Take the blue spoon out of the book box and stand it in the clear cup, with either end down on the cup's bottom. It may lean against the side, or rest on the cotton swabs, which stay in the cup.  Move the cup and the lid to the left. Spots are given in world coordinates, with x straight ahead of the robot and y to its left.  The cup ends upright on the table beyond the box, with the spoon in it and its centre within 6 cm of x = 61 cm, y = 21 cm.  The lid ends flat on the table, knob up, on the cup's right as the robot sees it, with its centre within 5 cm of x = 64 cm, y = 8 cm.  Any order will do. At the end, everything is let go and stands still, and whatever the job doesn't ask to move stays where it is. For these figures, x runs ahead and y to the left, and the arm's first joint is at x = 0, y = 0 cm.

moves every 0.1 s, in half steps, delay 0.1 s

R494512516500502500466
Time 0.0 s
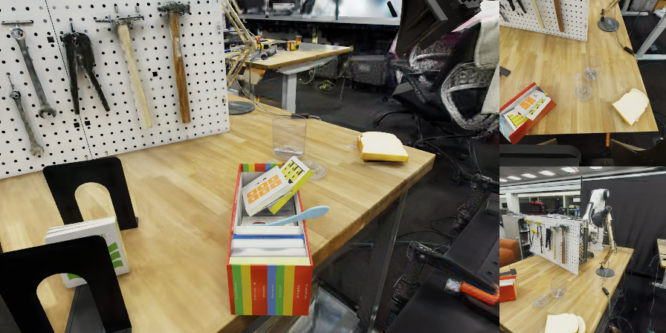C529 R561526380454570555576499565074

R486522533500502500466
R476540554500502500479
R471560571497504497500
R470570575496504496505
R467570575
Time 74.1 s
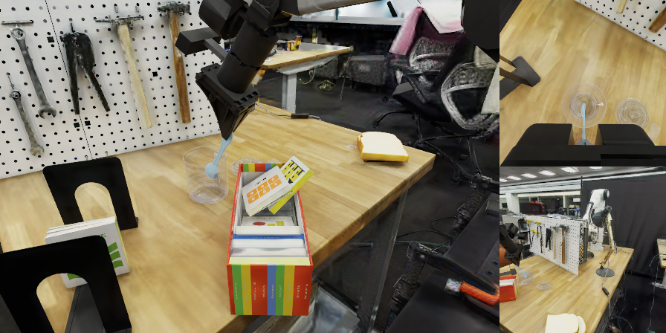C529 R485566387450582527547500588002

R475518518503500506498
R477524517
R482530514
R488534508
R486530506501500499498
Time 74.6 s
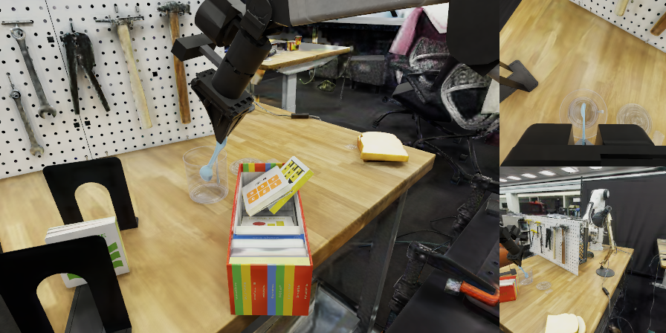C529 R483568389449581528548500588002

R483526509
R486526509
R496524502
R499522501
R499520501
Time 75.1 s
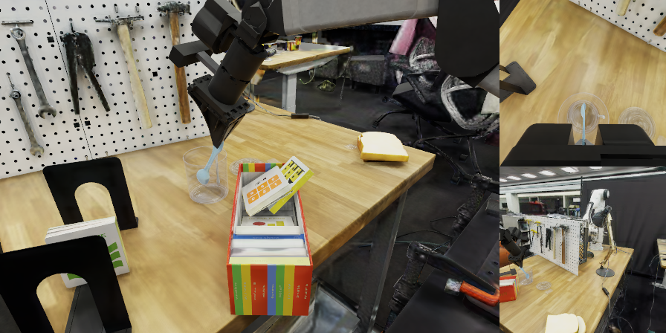C529 R481570390448581528548500588002

R499518501
R500518500
R500516500
R499516501
R500514500
R499510501
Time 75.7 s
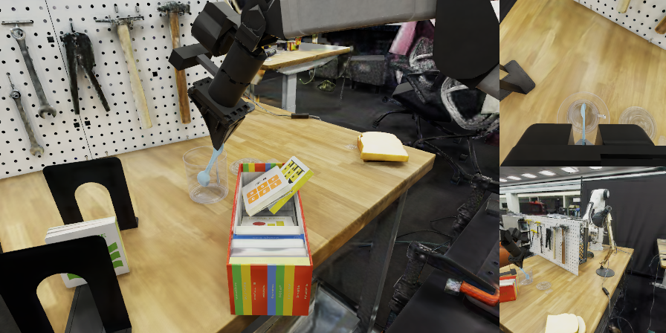C529 R481572390449581528548500588002

hold
R496498502
R497498500
R497498503
hold
hold
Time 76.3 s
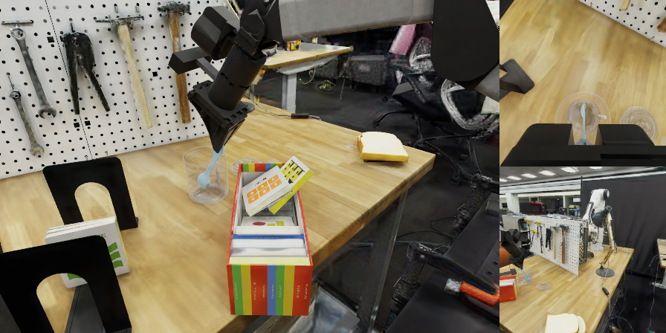C529 R480573391449581528548500588002

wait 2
R500500500500500500534
R501500499500500500534
R501498499500500500527
R503498500499500499506
R504488498500500500500
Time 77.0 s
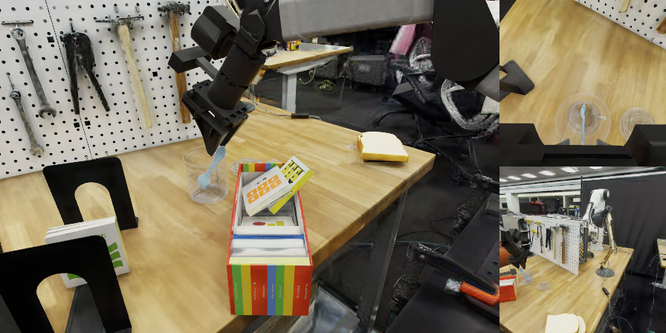C529 R480573391448581528548500588037

R504476498
R503450497502500504500
R503424497505500507500
R512396492505500507500
R522368488505500507500
R540348480502500504500
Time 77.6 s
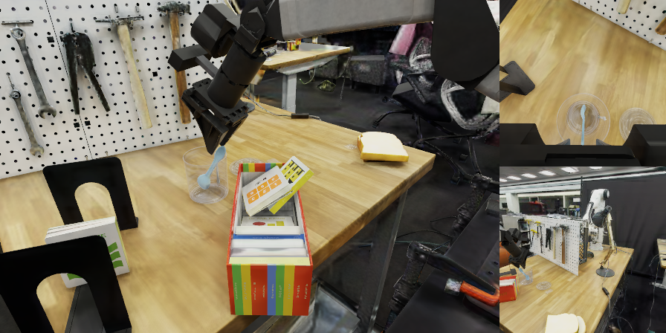C529 R480572391449581528548500588036

R535358483503500506500
R544358475503500503500
R544382475500500500500
R548402474
R540420480
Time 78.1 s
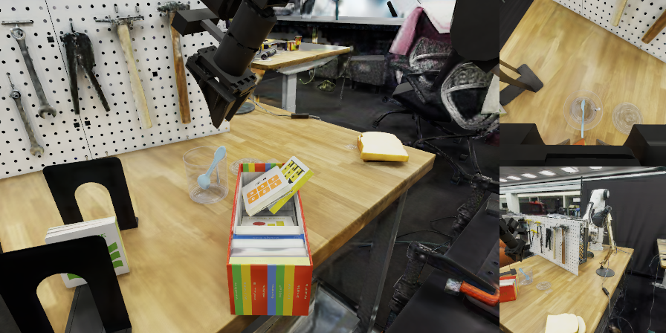C529 R485557388448581528548500588036

R532432483
R526442486
R523452486
R523454486
R522454488
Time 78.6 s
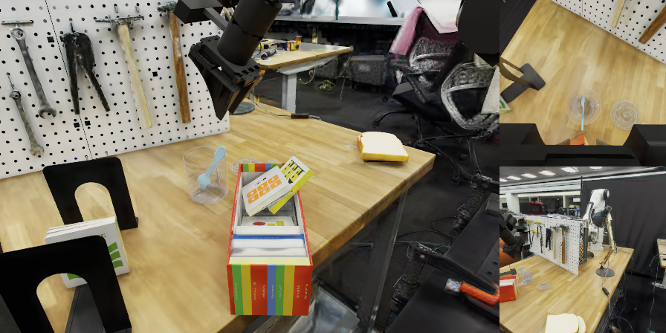C529 R486553387449581528548500588036

R518456489
R512464492
R507484495
R504506498
R503520500497500494500
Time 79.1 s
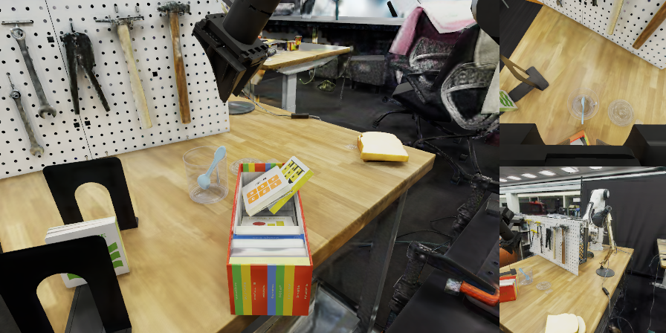C529 R489545386447580529548500588036

R500520500
R496516502
R493512505
R490512505
R490516505
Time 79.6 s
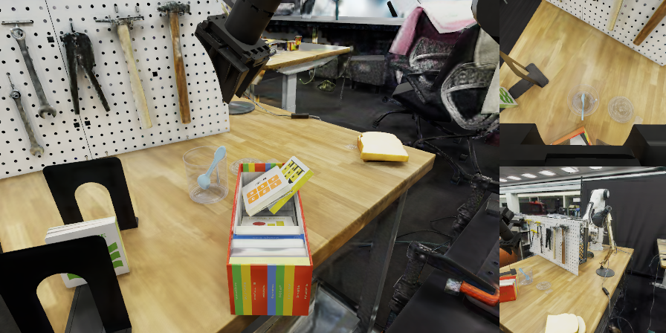C529 R490545385449581528548500588036

R492516503
R497512503
R500504500
hold
hold
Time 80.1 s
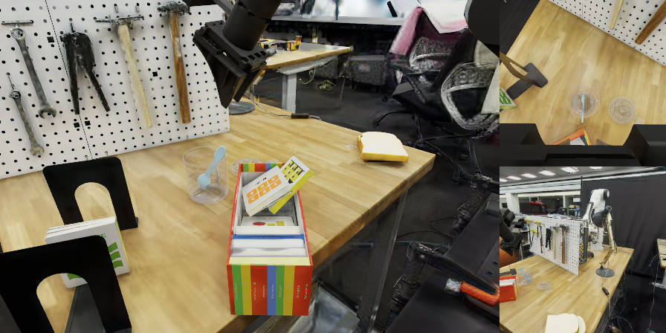C529 R489548386449582528548500588036

hold
hold
hold
hold
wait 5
R499496501
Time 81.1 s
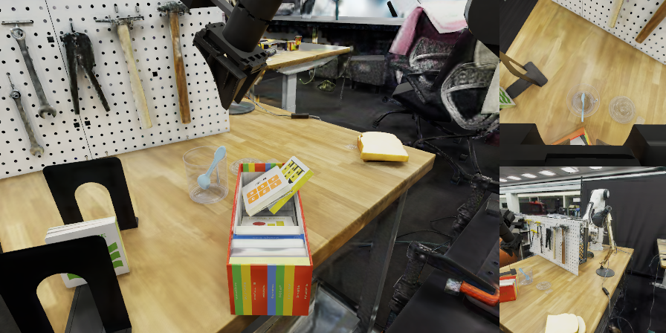C529 R489548386450582527548500588036

done
